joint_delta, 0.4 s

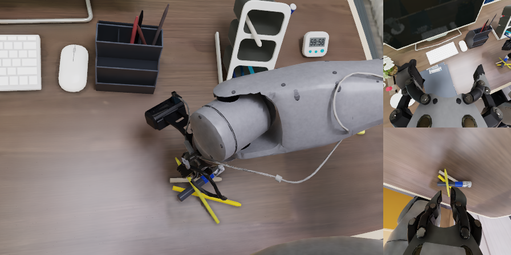R joints 6 -79 -29 -99 36 50 43, 276 6 96, -8 2 -100, 49 -87 -6, 20. L joints 101 -53 -145 -121 12 -32 -80, 357 450 368, 77 -29 -57, -37 -93 -3, 121. Camera 155 185 802, 27 -24 -93, -12 -97 22

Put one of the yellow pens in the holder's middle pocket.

R531448461510531496480501
